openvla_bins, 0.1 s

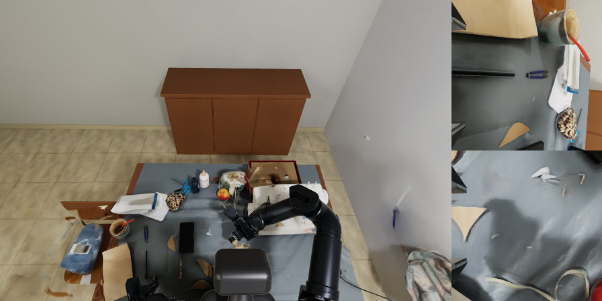R 56 435 1219, -20 47 86, 73 -51 45, 72. L -375 586 1083, -19 -25 95, 98 -15 15, 94. Camera 1269, 1 -65 -76

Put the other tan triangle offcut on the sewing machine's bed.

128 128 128 128 128 128 173 128 128 128 128 128 128 226
